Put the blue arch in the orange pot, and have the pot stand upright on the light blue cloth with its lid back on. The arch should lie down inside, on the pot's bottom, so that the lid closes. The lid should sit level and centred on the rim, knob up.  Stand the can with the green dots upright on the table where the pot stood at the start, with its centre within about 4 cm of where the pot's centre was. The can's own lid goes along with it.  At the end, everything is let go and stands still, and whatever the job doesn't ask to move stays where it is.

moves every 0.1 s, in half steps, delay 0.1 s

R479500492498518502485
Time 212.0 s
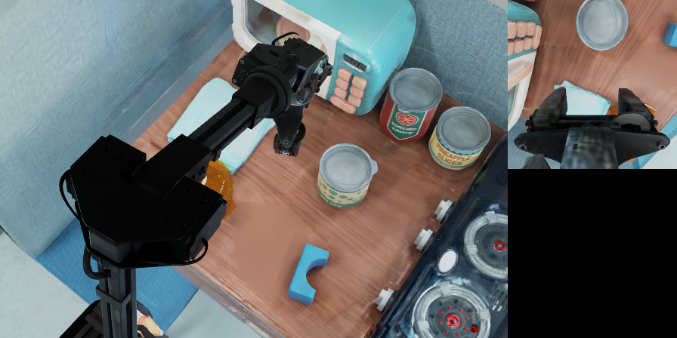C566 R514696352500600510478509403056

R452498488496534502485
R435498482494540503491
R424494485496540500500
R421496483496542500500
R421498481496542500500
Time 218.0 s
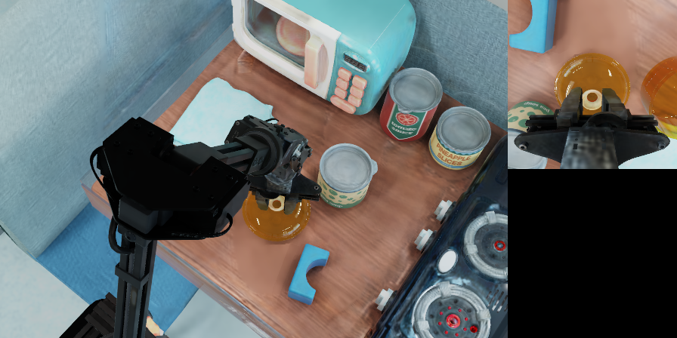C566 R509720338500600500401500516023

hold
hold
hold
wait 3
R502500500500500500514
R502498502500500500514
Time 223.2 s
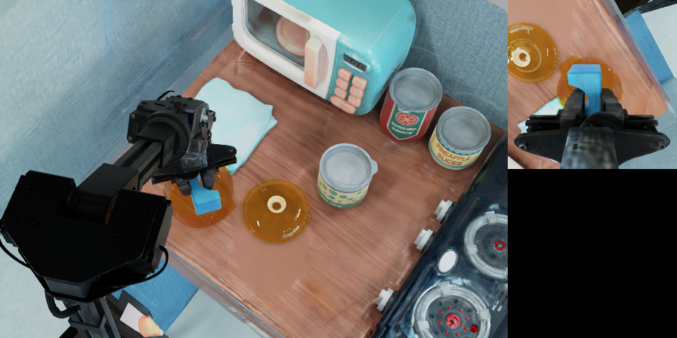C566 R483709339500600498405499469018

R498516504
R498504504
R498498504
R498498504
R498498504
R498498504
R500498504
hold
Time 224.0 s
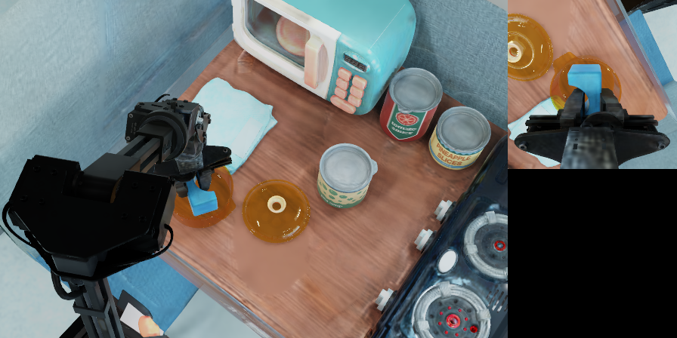C566 R482711339500600498405499468018

hold
R497510504
R495524507502498502490
R496532502
R500534498
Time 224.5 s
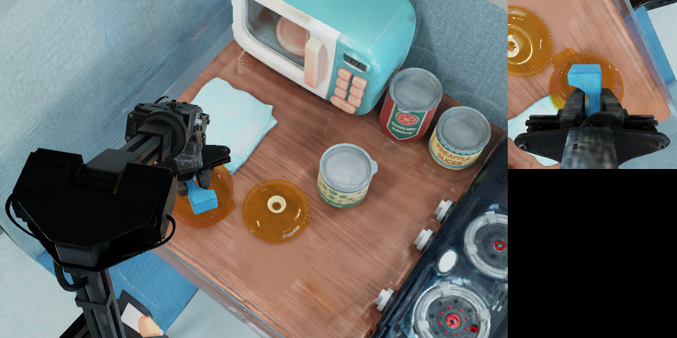C566 R482713341500600500406500466018

R500536496
R500536496
R497526494
R497516494
R498508496498502500514
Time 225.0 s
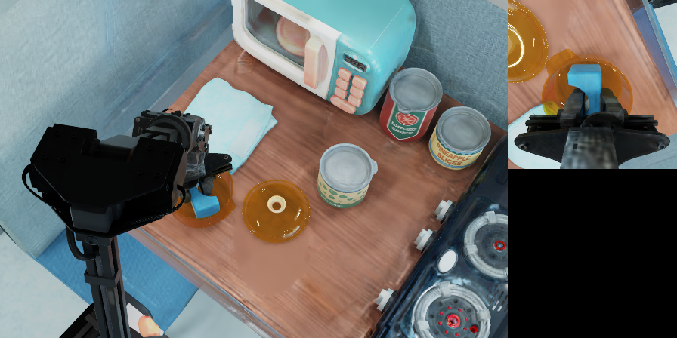C566 R483720342501600500406501465018

R499506494498502500512
R497504494498502500508
R498502496
R499502494
R499502494
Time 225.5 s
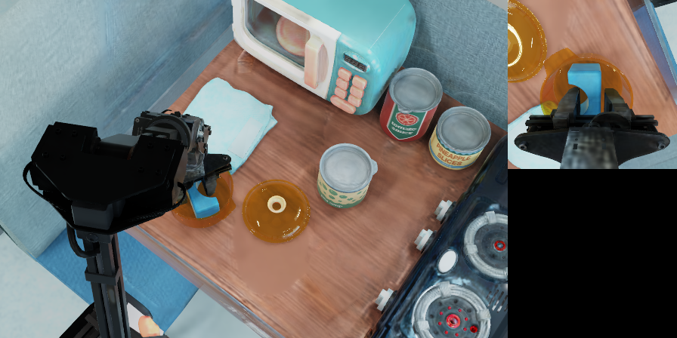C566 R482721342501600500406501465028

R500474496
R502448496
R487432492502500496500
R470426487505500491500
R460466485505496489491
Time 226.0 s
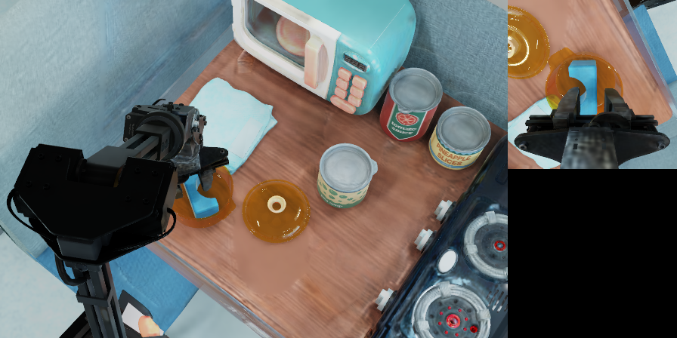C566 R480710340503600500405503467028

R458508483505496489491
R474526487502496496495
R489526495
R500516498
R502506498
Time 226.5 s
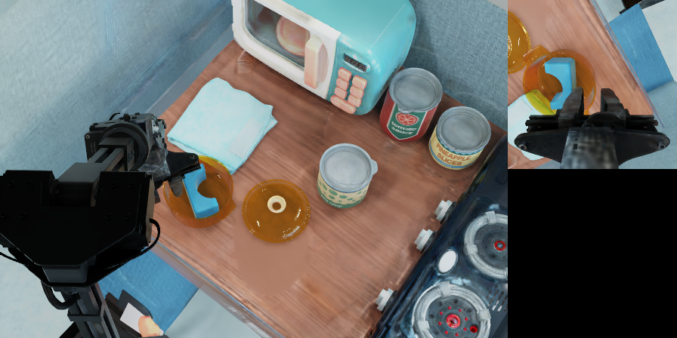C566 R474713338507600503406507466020

hold
hold
R502512496
R503524496
R503530496498502498500
R505532495
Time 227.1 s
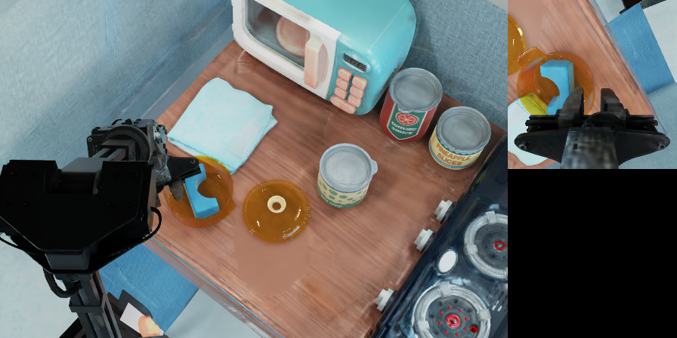C566 R474717338507600503406507466020

R503524496
R503516494
R504506498500502500479
R502502498500502500479
R504502500500502500492
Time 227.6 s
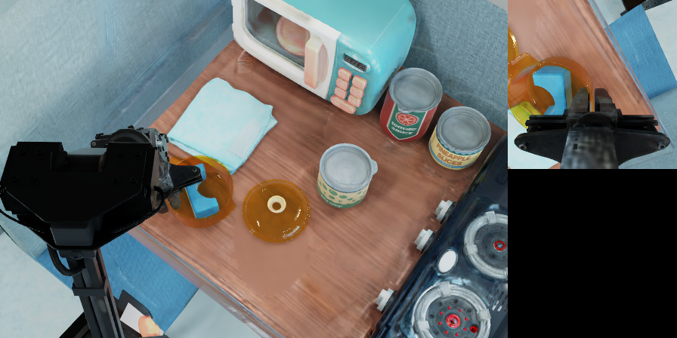C566 R474720338507600502406507466006

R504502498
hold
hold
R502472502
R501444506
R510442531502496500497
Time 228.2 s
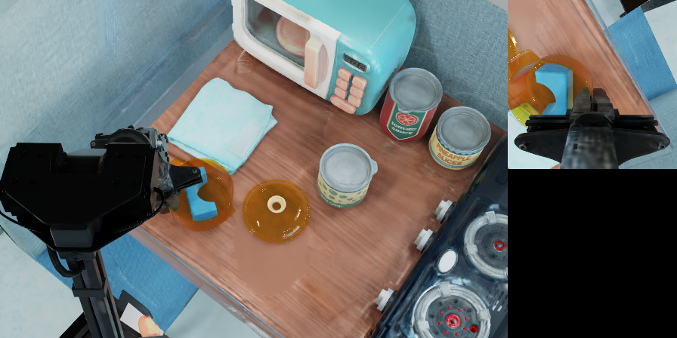C566 R475718336507600500406507466004

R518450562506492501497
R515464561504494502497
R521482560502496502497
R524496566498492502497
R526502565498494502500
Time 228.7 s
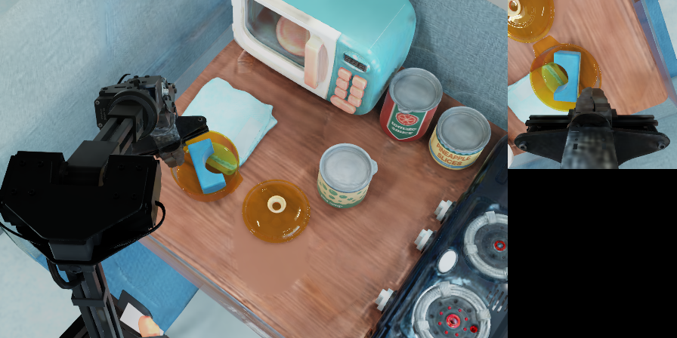C566 R478709350507600504410508458000

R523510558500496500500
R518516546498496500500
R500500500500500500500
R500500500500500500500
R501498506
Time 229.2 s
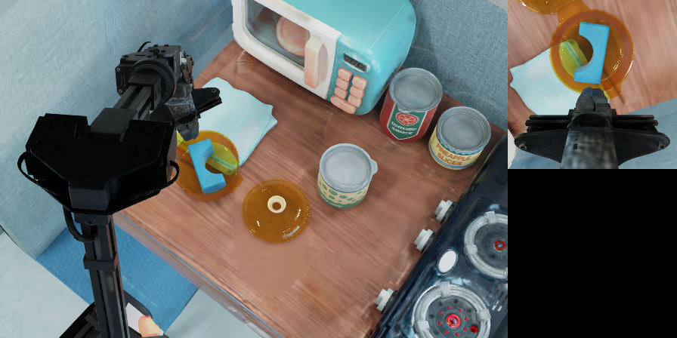C566 R481712358507600502411507454000

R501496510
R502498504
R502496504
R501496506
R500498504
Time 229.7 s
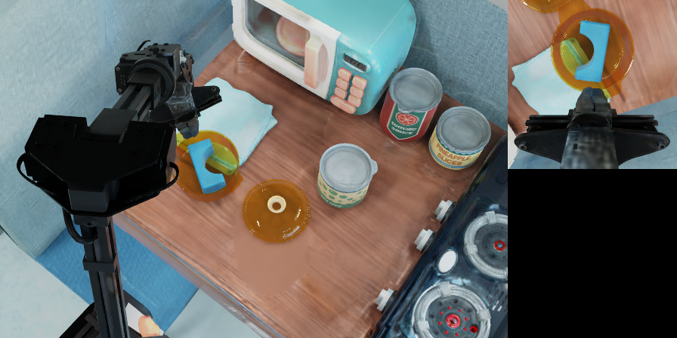C566 R481711359507600503411508454000

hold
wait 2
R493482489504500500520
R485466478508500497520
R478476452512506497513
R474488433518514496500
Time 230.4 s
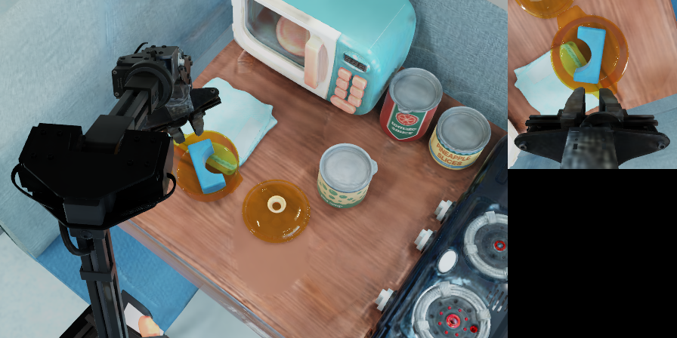C566 R480709356508600506410509457018

R477512440510508497500
R481524462506502499500
R492526483
R494524487
R496512497
